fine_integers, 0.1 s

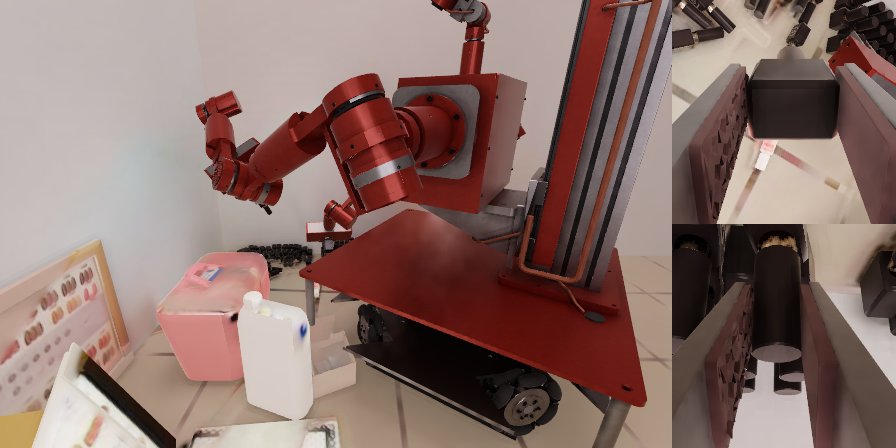R 528 -211 79, 44 -50 -74, 74 67 -1, 15. L 571 80 342, 11 -57 -82, -37 -78 50, 30. Camera -204 735 611, 55 -76 -34, -81 -59 0
52794,-21149,7916,9958,22349,-3891,1526,57055,8013,34241,25096,-4424,2850,2953

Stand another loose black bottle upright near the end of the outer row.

52747,-21084,7521,10050,22405,-3896,0,57051,8009,34238,25089,-4409,2843,0
